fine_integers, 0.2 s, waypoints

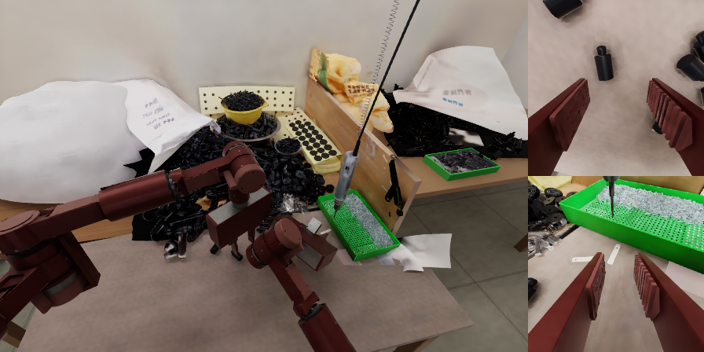R 638 -161 46, 60 -59 -55, -70 -71 0, 24. L 590 58 62, 0 0 -100, 67 -75 -1, 48. Base. Camera 179 1 642, 77 0 -64, 0 -100 0
63811,-16068,4589,23014,-9459,12448,2418,58983,5827,6231,-29314,-11174,53,4785,0,0,0

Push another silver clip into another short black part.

66647,-18103,3922,21131,-11795,11387,2542,59115,8428,5309,-28645,-12670,39,4778,13,0,49
